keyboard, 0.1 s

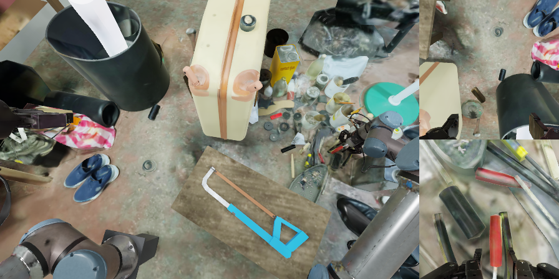R 624 1092 322, -12 99 -7, -46 1 89, 36. L -401 399 212, 8 88 48, -99 0 16, 87. Camera 1129, -8 94 33, 100 8 0

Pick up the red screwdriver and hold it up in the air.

-
